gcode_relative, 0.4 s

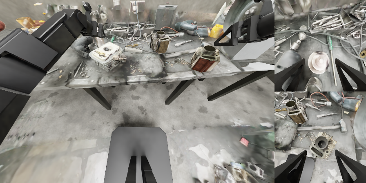R 563 -337 162, 61 16 -78, 25 -97 0, 79. L 790 296 75, 70 -13 -70, -18 -98 1, 83. Base. Camera 215 24 333, 50 1 -87, 2 -100 1

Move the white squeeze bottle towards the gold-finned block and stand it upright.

T1 G91 G1 X-22.5 Y4.4 Z7.9 A0.0 B-0.3 C0.1 S79.7
T2 G91 G1 X7.2 Y0.4 Z-9.4 A0.0 B0.1 C0.2 S84.1
